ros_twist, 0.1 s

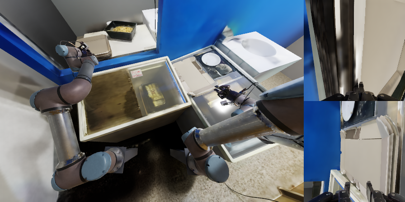R 555 -538 125, 82 41 -39, -32 -24 -92, 30. L 952 673 174, 77 -12 -62, 63 26 73, 3. Camera 99 15 749, 46 2 -89, 2 -100 -1

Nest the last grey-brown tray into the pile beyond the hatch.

right_twist: {linear: {x: 0.000, y: 0.000, z: 0.000}, angular: {x: 0.00, y: 0.00, z: 0.00}}
right_gripper: {position: 0.030}
left_twist: {linear: {x: 0.000, y: 0.000, z: 0.000}, angular: {x: 0.00, y: 0.00, z: 0.00}}
left_gripper: {position: 0.000}
